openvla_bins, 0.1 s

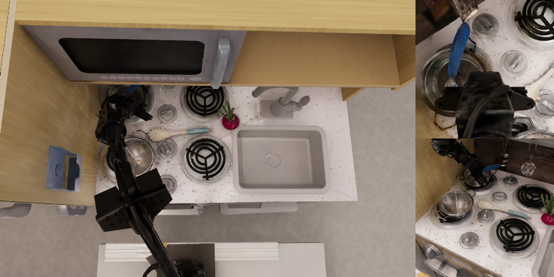R -173 -82 836, 21 -17 96, 82 57 -8, 10. Camera 917, 7 -22 -97

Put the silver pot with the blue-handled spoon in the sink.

128 132 122 128 128 128 0
